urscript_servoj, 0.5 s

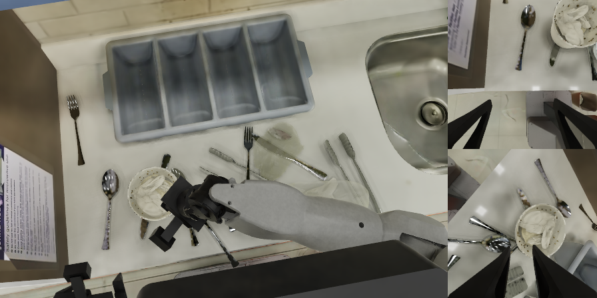R joints -20 -25 62 121 54 -26 81, 319 118 118, 11 40 -91, 70 62 35, 33. L joints -59 -8 20 -145 -10 48 28, 186 303 109, 57 -1 -82, 1 -100 1, 89. Camera 177 33 991, 29 -5 -96, -16 -99 0
servoj([-0.3414, -0.4316, 1.0768, 2.1080, 0.9500, -0.4552, 1.4086]) # right
rq_move(161) # right
servoj([-1.0300, -0.1450, 0.3407, -2.5330, -0.1777, 0.8426, 0.4932]) # left
rq_move(2) # left

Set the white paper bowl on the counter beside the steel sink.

servoj([-0.3810, -0.4393, 1.1255, 2.0737, 0.9686, -0.3926, 1.4050]) # right
rq_move(181) # right
